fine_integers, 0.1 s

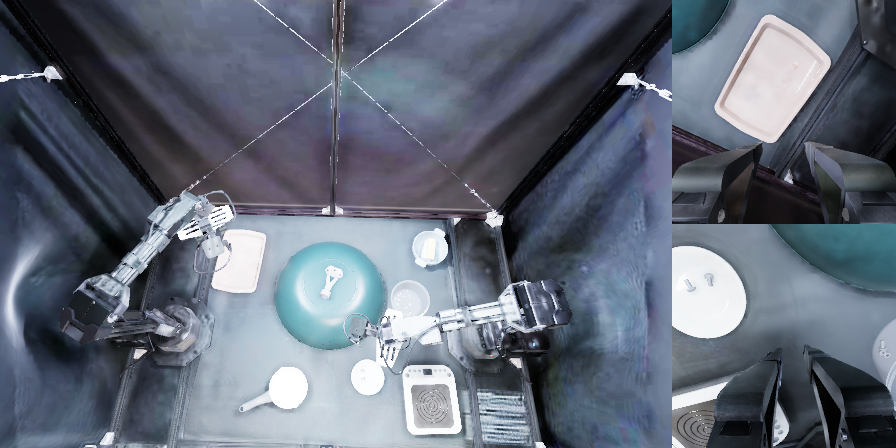R -34 -163 89, 2 1 -100, 97 -24 2, 15. L 244 350 207, 2 0 -100, -48 88 -1, 35. Camera -213 4 1236, 44 -1 -90, 2 -100 2
-3432,-16282,8944,24720,19294,430,1506,24392,34973,20714,-7694,30252,-85,3522

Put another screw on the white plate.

2837,-19917,11252,26582,17295,1192,1870,24404,34989,20719,-7704,30249,-88,3592
